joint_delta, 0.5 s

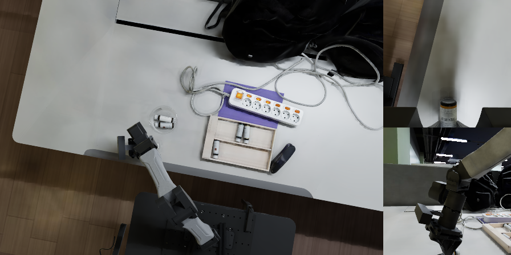R joints 43 128 94 -45 -18 -59, 314 315 29, -7 34 -94, 97 23 1, 20. Camera 326 114 1508, 7 2 -100, 18 -98 -1

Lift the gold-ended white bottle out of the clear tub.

R502507500492497492489
